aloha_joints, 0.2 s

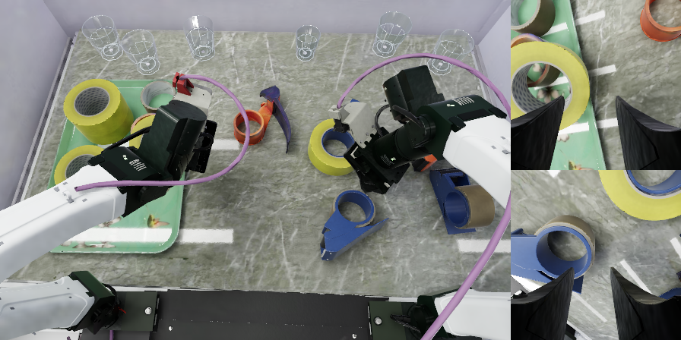R joints 15 85 62 -53 -16 -34, 257 -204 108, 13 32 -94, 80 -60 -9, 38. L joints -37 78 46 -14 -25 -9, 316 162 122, 76 -2 -64, -19 -96 -20, 54. Camera -1 2 731, 40 3 -92, 3 -100 -2
[-0.642, 1.357, 0.804, -0.236, -0.442, -0.162, 0.62, 0.268, 1.490, 1.084, -0.931, -0.279, -0.598, 0.44]

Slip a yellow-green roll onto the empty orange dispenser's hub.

[-0.667, 1.311, 0.732, -0.137, -0.532, -0.137, 0.62, 0.268, 1.490, 1.084, -0.931, -0.279, -0.598, 0.43]
